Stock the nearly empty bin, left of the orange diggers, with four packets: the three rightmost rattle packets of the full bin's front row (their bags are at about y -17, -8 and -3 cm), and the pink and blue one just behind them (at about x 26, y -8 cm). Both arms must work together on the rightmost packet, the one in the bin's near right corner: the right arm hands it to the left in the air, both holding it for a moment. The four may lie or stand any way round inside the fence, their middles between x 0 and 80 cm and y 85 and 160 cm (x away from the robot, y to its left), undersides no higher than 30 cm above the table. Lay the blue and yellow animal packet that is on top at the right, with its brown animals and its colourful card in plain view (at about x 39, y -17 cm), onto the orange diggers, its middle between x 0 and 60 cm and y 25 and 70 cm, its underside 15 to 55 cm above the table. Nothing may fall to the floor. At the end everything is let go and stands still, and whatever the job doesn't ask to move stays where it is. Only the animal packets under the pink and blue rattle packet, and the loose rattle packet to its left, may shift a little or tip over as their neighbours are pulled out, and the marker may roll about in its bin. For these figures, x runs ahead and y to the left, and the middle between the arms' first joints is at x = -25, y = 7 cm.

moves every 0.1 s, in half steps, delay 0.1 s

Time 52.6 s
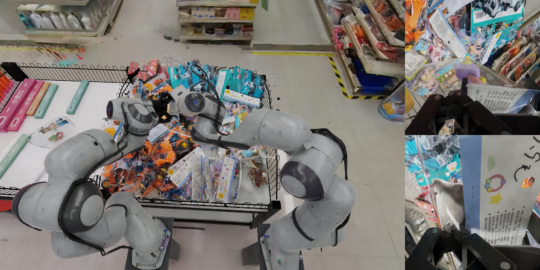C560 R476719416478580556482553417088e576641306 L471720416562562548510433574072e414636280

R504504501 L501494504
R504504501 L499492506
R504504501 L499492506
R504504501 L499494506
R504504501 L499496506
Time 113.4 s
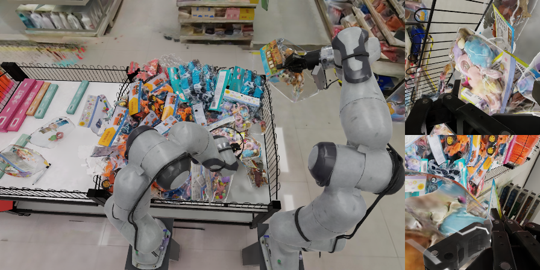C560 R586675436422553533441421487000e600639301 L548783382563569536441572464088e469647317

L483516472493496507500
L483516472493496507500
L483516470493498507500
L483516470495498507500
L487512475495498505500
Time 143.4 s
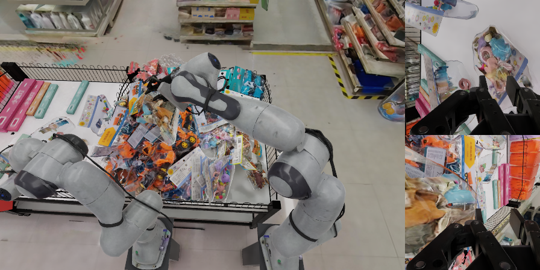C560 R445686408424563512439423516040e569644308 L299782380500566575508575434030e386660318

L498502500
hold
hold
hold
hold
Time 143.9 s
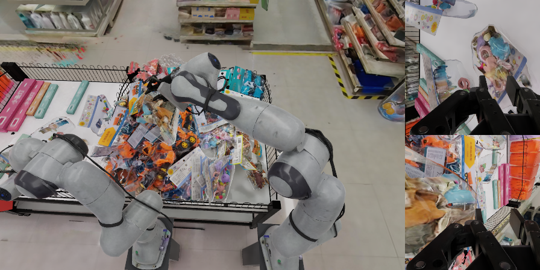C560 R445686408424563512439423516040e569644308 L298783380500566575508574434030e386660318

hold
hold
hold
hold
hold
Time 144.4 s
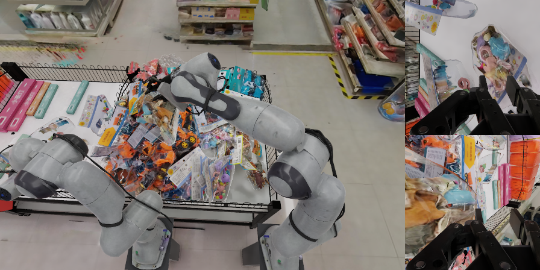C560 R445686408424563512439423516040e569644307 L298783380500566575508574434030e386660318

hold
hold
hold
hold
hold
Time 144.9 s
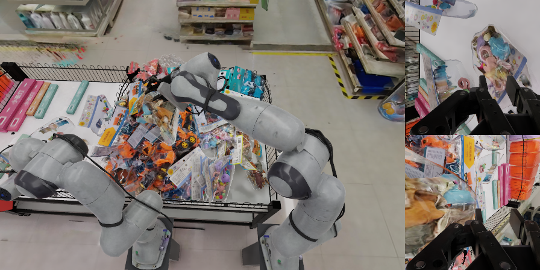C560 R445685408424563512439423516040e569644307 L298783380500566575508574434030e386660318

done
